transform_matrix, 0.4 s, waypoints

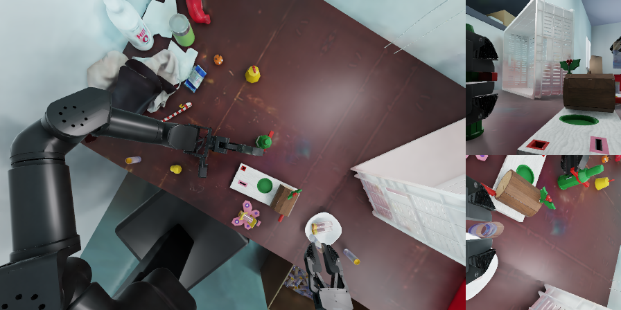R 407 -193 164, 47 53 -71, 75 -67 -1, 23. L 459 145 81, 64 -77 2, 1 -2 -100, 12. Camera 406 224 778, -4 -4 -100, 77 -63 0
right matrix: 0.475 0.747 0.466 0.407 0.522 -0.665 0.534 -0.193 0.709 -0.010 -0.706 0.164; gripper: 0.023
left matrix: -0.767 0.013 0.642 0.459 -0.642 -0.016 -0.766 0.145 0.000 -1.000 0.021 0.081; gripper: 0.012

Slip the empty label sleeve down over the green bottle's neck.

right matrix: 0.304 0.902 0.306 0.439 0.636 -0.431 0.640 -0.073 0.709 0.001 -0.705 0.198; gripper: 0.020
left matrix: -0.766 0.013 0.642 0.459 -0.642 -0.016 -0.766 0.145 0.000 -1.000 0.020 0.081; gripper: 0.000
